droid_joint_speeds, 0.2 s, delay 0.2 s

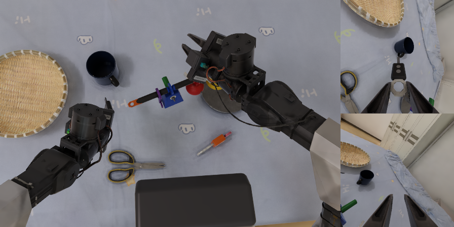R joints 38 109 -103 5 -10 -49, 494 -37 321, 76 46 -45, 64 -49 59, 23. L joints -29 89 -55 1 11 -89, 365 172 187, 58 -23 -78, 71 -32 62, 28. Camera 168 32 1002, 23 -2 -97, -8 -100 0

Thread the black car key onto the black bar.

[0.00, 0.00, 0.00, 0.00, 0.00, 0.00, 0.76, 0.04, 0.03, -0.30, 0.38, -0.23, -0.65, 1.00]
